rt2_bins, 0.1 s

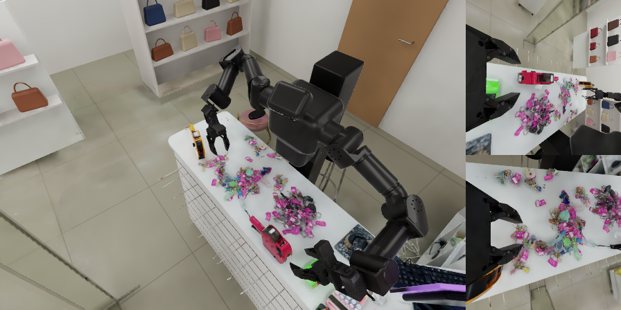R 164 -325 64, 0 33 -94, 96 -25 -8, 59. L 361 342 137, -6 -70 -71, -100 8 0, 79. Camera 808 438 1177, -46 -47 -75, -73 69 0

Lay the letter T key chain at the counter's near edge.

0 132 129 129 128 127 127 107 128 128 128 128 128 128 57
